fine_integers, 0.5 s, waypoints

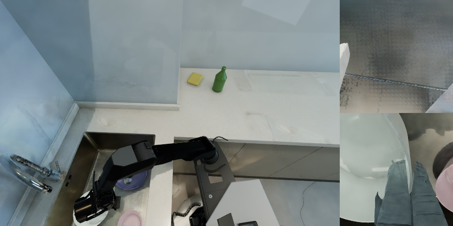R 461 -180 127, 26 -1 -97, -96 7 -26, 4. L 145 330 346, 94 0 -35, -1 -100 -3, 101. Camera 192 -59 964, -8 -59 -80, -99 13 0
46093,-17979,12699,-20062,21590,-2784,394,14476,33005,34571,-25708,370,-17761,10100

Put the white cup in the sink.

47427,-16110,7586,-20550,20972,-2882,0,14476,33005,34571,-25708,370,-17761,10100
